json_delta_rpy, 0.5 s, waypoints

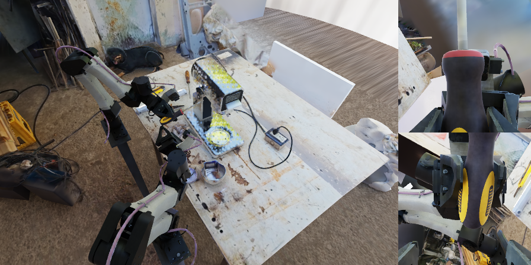R 153 -56 247, 19 98 10, 49 -1 -87, 60. L 203 -4 257, 21 -98 5, -46 -5 88, 29. Camera -10 -547 841, 34 55 -76, 85 -53 0

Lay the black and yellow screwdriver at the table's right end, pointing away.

{"right": {"position": {"x": 0.1, "y": 0.0, "z": -0.6}}, "left": {"position": {"x": -4.4, "y": 0.4, "z": 11.3}, "rotation": {"roll": -1.8, "pitch": -1.4, "yaw": -0.9}, "grip": 0.27}}
